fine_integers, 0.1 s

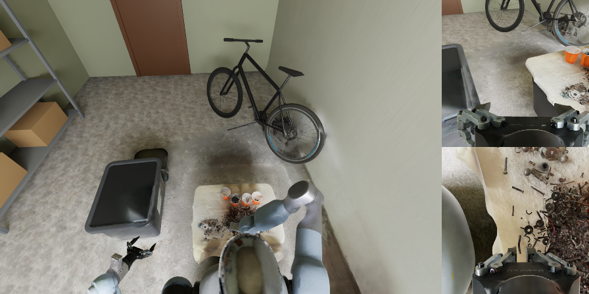R 337 -61 45, 10 9 -99, 96 -27 8, 15. L 302 456 238, 77 -30 -56, -37 -93 0, 103. Camera -48 61 1356, 67 -3 -74, -5 -100 -1
33719,-6144,4518,-24906,-18959,-2118,1523,30160,45619,23804,25828,-4898,13753,10340

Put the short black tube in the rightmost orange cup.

33598,-6114,2640,-24906,-18917,-2050,1382,30160,45619,23804,25828,-4898,13753,10340
